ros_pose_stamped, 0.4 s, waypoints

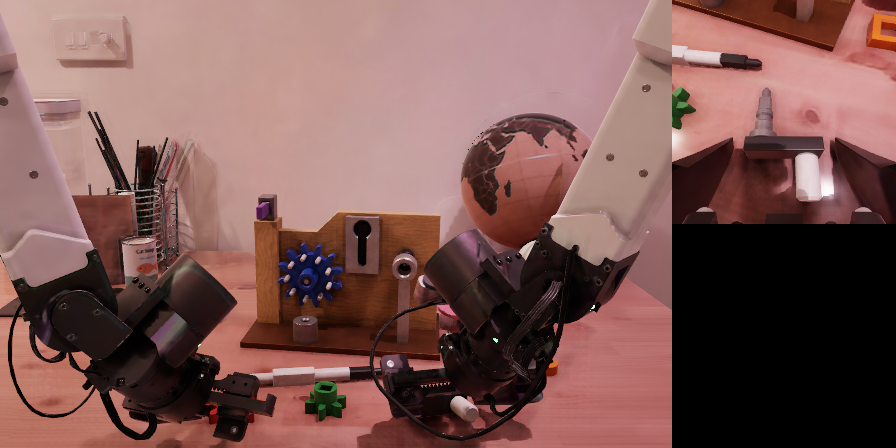R 246 -118 15, 62 23 -75, 29 -95 -5, 88. L 220 112 12, 68 -22 -70, 31 95 1, 48. Camera -338 -16 350, 97 1 -23, 2 -100 0
right_pose: {position: {x: 0.2456, y: -0.1181, z: 0.0154}, orientation: {x: -0.926, y: -0.131, z: -0.347, w: 0.074}}
right_gripper: {position: 0.0878}
left_pose: {position: {x: 0.2204, y: 0.1125, z: 0.0118}, orientation: {x: 0.148, y: 0.911, z: -0.057, w: 0.381}}
left_gripper: {position: 0.0476}

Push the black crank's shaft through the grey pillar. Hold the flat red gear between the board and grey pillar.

right_pose: {position: {x: 0.2462, y: -0.1181, z: 0.0156}, orientation: {x: -0.925, y: -0.130, z: -0.349, w: 0.075}}
right_gripper: {position: 0.0334}
left_pose: {position: {x: 0.2193, y: 0.1122, z: 0.0105}, orientation: {x: 0.151, y: 0.912, z: -0.063, w: 0.376}}
left_gripper: {position: 0.0000}
